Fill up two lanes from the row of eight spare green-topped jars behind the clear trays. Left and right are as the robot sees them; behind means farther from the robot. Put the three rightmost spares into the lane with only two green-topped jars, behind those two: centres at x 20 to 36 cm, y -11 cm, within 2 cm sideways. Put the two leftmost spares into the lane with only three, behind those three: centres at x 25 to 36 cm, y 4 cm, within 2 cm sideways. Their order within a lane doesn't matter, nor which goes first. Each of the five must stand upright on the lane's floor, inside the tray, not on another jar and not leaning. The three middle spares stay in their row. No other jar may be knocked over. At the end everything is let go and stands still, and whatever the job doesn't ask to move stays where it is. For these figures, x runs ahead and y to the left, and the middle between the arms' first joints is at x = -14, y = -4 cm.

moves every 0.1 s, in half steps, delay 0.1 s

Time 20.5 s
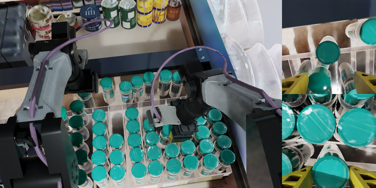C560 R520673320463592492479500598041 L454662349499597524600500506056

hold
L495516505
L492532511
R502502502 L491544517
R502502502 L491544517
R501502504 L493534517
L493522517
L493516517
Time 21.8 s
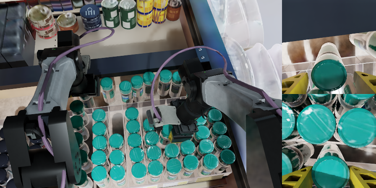C560 R520673320463592492479500598041 L454673352499597523600499506056

L493506505
L493502505
L493502503
L495502503
L495502503
L495502503
L493502503
L494502501
L494502501
L496502501
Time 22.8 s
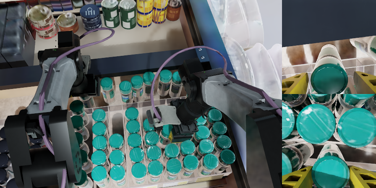C560 R520673321463593493478499598041 L454674353499597523600500506056

L496502501
L496502501
L494502501
L494502501
R499502496 L494502501
R499502496 L496502501
R499502496 L496502501
L498502502
L496502501
L498502502
L496502501
L498502502
L496502501
L498502502
R500502498498502502514 L498502502502500500472
R500502498498500502509 L498502502502500500472
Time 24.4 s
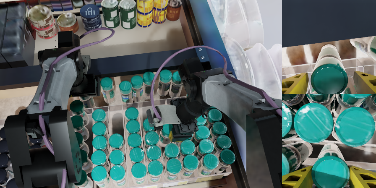C560 R520673321463593493478499598043 L454674353499597523600500506044

R500502498498500502507 L496504499500500500485
R499502496 L496504499500500500488
L496502499500500500488
R499502496 L498504500500500500488
hold
R498486500 L498502500
R498470502 L496504499
R498446502 L496466501
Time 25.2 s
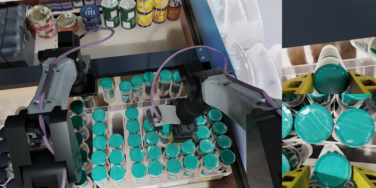C560 R520672321463592493478499598050 L454674353499597524600500506042

R498428500 L496432501
R502424498498508500500 L495404503502492500490
R503422496500514500500 L496390499502482500490
R506428503500522500500 L497406490500466500490
R507434509500526500500 L497422481498454500490
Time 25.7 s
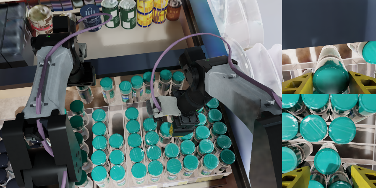C560 R519662323462592494482499598050 L453659356497596527599500512042

R509446520500530502500 L500440474500448498490
R512452526500534502500 L502442474502444498490
R517456533500536500500 L502432476508444497490
R517458539502536500500 L499412478514442498490
R516464541502534500500 L497392481520442499490
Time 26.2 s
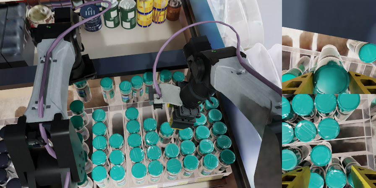C560 R520656328461592500500500600050 L454655353490597522591500541042

R518474541502534500500 L497384481522440501490
R522482544500536500500 L501386478520440499490
R522490546500536498500 L508392475520440499490
R521496548498536498500 L517400466516440498490
R523504548498536498500 L523406457514440498490
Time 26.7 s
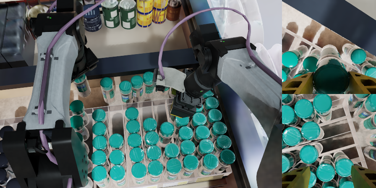C560 R522651334460591508519500598050 L456644350483596523572496569042

R523508552500536498500 L527412453515438496490
R524510554501536496500 L528418449513438496490
R524508558503536496500 L528428446513436496490
R524508560505536497500 L527438443513436496490
R526510558505536497500 L529446442513436496490
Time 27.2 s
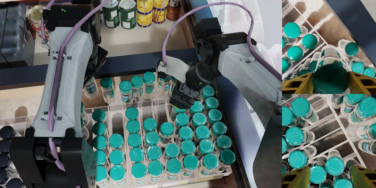C560 R524653341462591513538503593050 L464638344480596519544491589042

R525510560505538497500 L529452440511438496490
R525510562505538497500 L529456442511438496490
R525510562505538497500 L527462441511438496490
R525512562505538497500 L527470439509436493490
R527514561505538497500 L525472439509436493490
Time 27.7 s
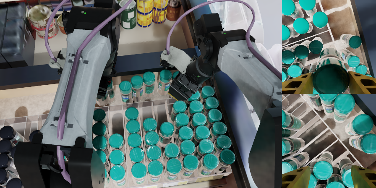C560 R526654349465592519555504583050 L472637336478597514511488599042

R527516561505538497500 L527478441509438493490
R527516561505538495500 L527484443507440493490
R526516558507534495500 L525508455500456498490
R524514554507532495500 L520530471494470499490
R523512548507528497500 L515544480490484501490
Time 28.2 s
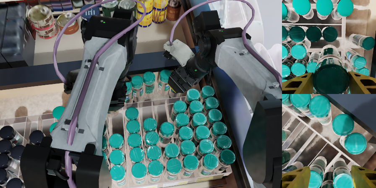C560 R528658356470592524570504572050 L479640329478597507481489598042

R520508541507522497500 L508536485492490501490
R521510537509518495500 L501546490486494502490
R519512535509514495500 L499544492486496502490
R519514535509512495500 L499542496486498502490
R517518533507510495500 L499530496488498500490
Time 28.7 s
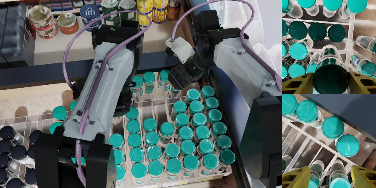C560 R529659359472592527575504566050 L480650329477597500478495597042

R518516531507510495500 L498518498490498501490
R518510531507510495500 L499510496492498501490
R518506531509508495500 L497508490490498501490
R518504531509508495500 L494510485488498500490
R518506531509508495500 L494510483488498500490
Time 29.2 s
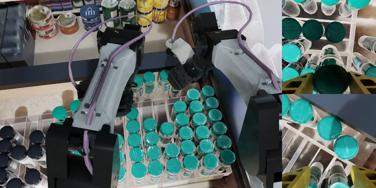C560 R530661360472592527577504564050 L480654331477597498478496597042

R518508531509508495500 L494510483488498500490
R516506529509508495500 L495504479488498500490
R516504527509506495500 L495498479490498501490
R517502525509506495500 L495494479490498501490
R515502524507506495500 L495492479490498501490
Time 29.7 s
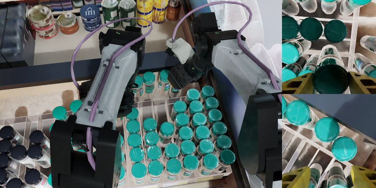C560 R530662361473592527577504563050 L481656332477597497478498597042

R515502524507506495500 L495492479492500501490
R515502522507506495500 L495494477490500503490
R515504520507506495500 L494496475490500503490
R515504520507506495500 L494496475490498503490
R515504518507504495500 L491496476490498503490
R515504518507504495500 L491496476490498503490
R515504518507504495500 L491496476490498503490
R515504520507504495500 L493494477492498501490
R515504518507504495500 L493494477492498501490
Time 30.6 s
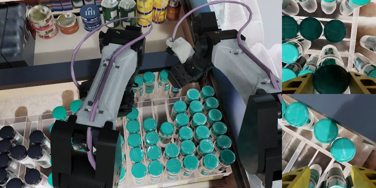C560 R530662361473592528578503563050 L481656332477597496478498597042

R514504516505504497500 L493494479492498501490
R512504516505504497500 L495494479492498501490
R510506514505504497500 L495494481492500501490
R510504514505504497500 L497494481494500501490
R510506514505504497500 L496494483494500501490
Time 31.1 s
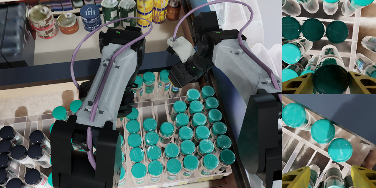C560 R531662362473592529578503563050 L481656331477597495478499597042

R508506511 L496494483
R508506511 L494494483
R508506511 L494494483
R508506511 L494494483
R509506509 L496496483
R508506511 L494494483
R508506511 L494494483
R508506511 L492500483
R508506511 L493506481
R508506511 L491512480
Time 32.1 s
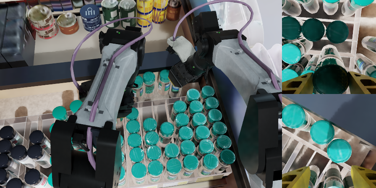C560 R531662362474592530578502562050 L481657331477597495478500598042

R509506509 L492508483
R507504507 L494502489
R505500505 L495502493
R502500502 L495502493
R502500502 L493504491
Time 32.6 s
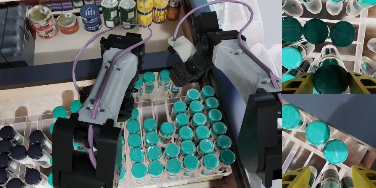C560 R532662363475592531579501561050 L480661330476597493478502597042

L493506491
L493506491
L495504493
L495502493
L495504493
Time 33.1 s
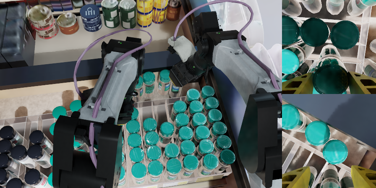C560 R532662363475592531579501561050 L480665330476597493478502597042

L495504491
L495506491
L495506491
L495506493
L495506493
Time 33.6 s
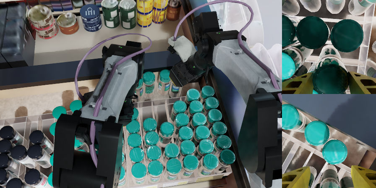C560 R532663363475592531579500561050 L480668330476597493478501597042

L495508491
L495510491
L495512491
L495514491
L495516491
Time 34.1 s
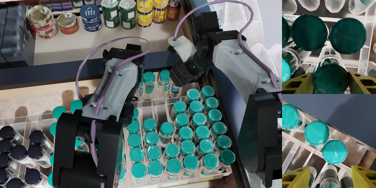C560 R532663363475592531579500561050 L480671330476597494478501598042

L495516491
L497518490
L496518489
L496520489
L496522489
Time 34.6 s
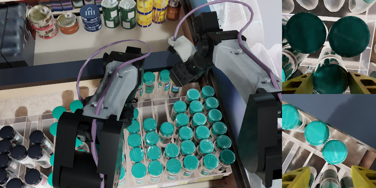C560 R532663363475592531579500561050 L480673330476597495478500598042

L496526487
L496528487
L500500500500500500490
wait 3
R497514506
R495528509
R494538513
R494538515
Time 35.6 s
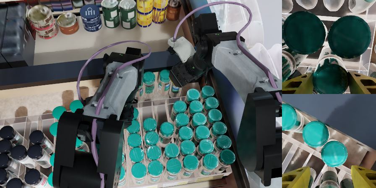C560 R532666364475592531579501561050 L480673330476597495478499598042

R494528515
R493518517
R494510515
R494508515
R494510511
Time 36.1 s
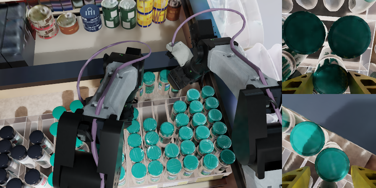C560 R531672366475592531579501561050 L480673330476597495478499598042

R494512511
R495510509
R495504507
R493500505
R495496503
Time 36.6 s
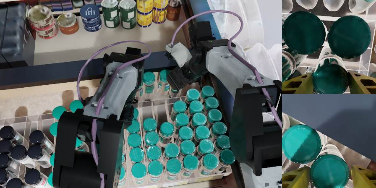C560 R531674367475592531579501561050 L480673330476597495478499598042

R495496503
R496496501
R496496501
R496496501
R496496501
R496496501
R494496501
R496496501
R496496501
R496496501
R494496501
R496496501
R496496501
R496498499
R496496501
R496498499
R496498499
R496498499
R496498499
R496498499
R496498499
R496498499
R496498499500498500478 L500500500500500500514
R496498499500498500478 L500500500500500500509
R498498500500498500487 L500500500500500500507
R498498500500498500488 L499500496
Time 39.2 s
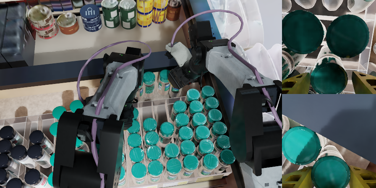C560 R531674368475592531579501561041 L480673331476597496478498597051

R498498500500498500488 L499500496
L499500494
R496498499 L499500496
L498470498
L500440500
L500432500
R500472500 L497432495496512501500
R502448498 L494442485492524503500
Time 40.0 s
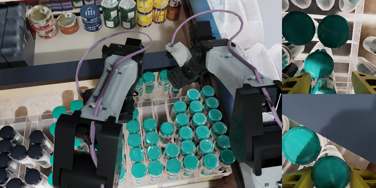C560 R531674368475592531579501561041 L481666334477597499478495598051

R504420499 L490450488491538505500
R502400498502496500490 L490452499495546505500
R501412496 L490454503499538504500
R499416490500482500490 L486450512503542505500
R500422484500472500490 L485446518507548505500
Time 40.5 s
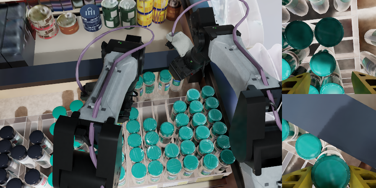C560 R531662369476592531578500562041 L480664333476597498500502600051

R497422479500462502490 L482444526509554505500
R496434473497458504490 L481448530509556505500
R494452459493454503490 L479454531509558505500
R491462450493454503490 L480460529507560507500
R486462441495452503490 L479460531509560507500
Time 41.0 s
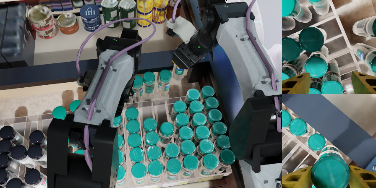C560 R531648368470591528562497578041 L479661337477597507532500595051

R482458441497452504490 L483458534509560505500
R480446441501452504490 L485458534511560506500
R478432442505452507490 L485458536512562504500
R475426440507452507490 L487460534510562503500
R471418435509452507490 L491460537510562501500
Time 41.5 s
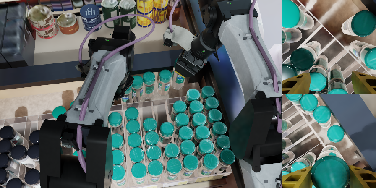C560 R529647360465592515539500592041 L475660342479596515563501578051

R470414431509452507490 L492462537510562501500
R466414426511450508490 L494464538512562500500
R461424421509450507490 L496464540512562500500
R460438415507450509490 L496466540512562500500
R460450413503450508490 L496470540512562500500
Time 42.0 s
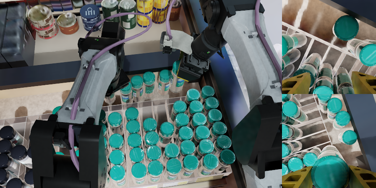C560 R525640351461592509513496599041 L473660347485597522586502552051

R462458416503452507490 L496472542512562500500
R460476417499458506490 L498476544512562500500
R456492415495464505490 L499480546512562500500
R463514436493476505490 L500492542512560500500
R473526462495486507490 L501506535508554499500
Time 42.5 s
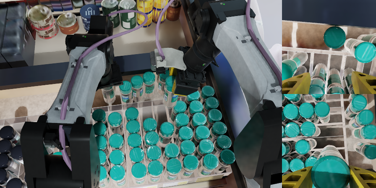C560 R519643338462592495490502599041 L471657352494596529598501519051

R482528485497494508490 L502510529506546499500
R487510490501496508490 L504506525506534499500
R489510490501496508490 L506504525508526497500
R492516487499498508490 L506502525510522497500
R494518483497498508490 L504504525510518497500
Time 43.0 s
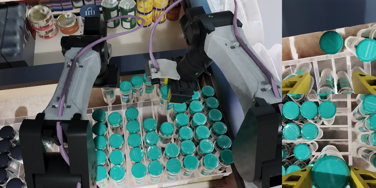C560 R518650338462592494488501599041 L471660354499596529600501500051

R492512485499498508490 L501510522508516497500
R492506487499498508490 L499514518507514497500
R492502485499498508490 L500516516505512497500
R492502485499498508490 L502514514505512497500
R492504483497498508490 L502514514505510497500
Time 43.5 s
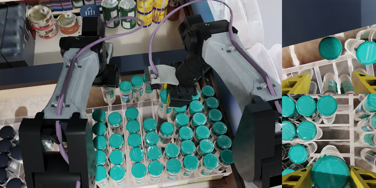C560 R518655338462592495488501599041 L470662355501595530600502493051

R494502483497498508490 L504510515505510497500
R492494483497498508490 L502508512505508497500
R493492481497498508490 L502504512505506497500
R493490479495498507490 L502500512507504497500
R493490479495498507490 L502500512507504497500
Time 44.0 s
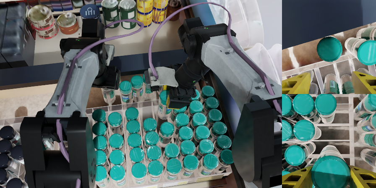C560 R518657339462592495487500599041 L470663355501596530599502489051

R493488479495498507490 L502500512507502497500
R493488479495498507490 L503500510505502497500
R493488477495498507490 L503502510505502497500
R493488477495498507490 L503502508505502497500
R495486481497498506490 L503502508505502497500
